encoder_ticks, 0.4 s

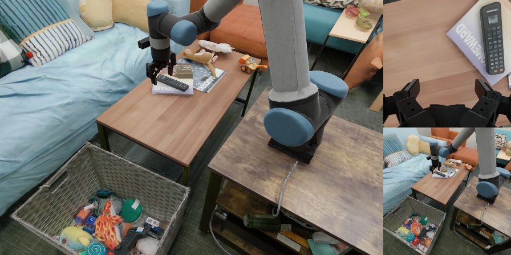R joints -192 -61 111 -140 -93 -3, 572 -2 135, -1 -5 -100, -16 -99 5, 85. Camera 37 680 725, 33 -62 -71, -84 -54 7
-142,1358,3308,454,991,2008,85

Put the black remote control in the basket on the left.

-269,1418,3219,484,1023,1751,85
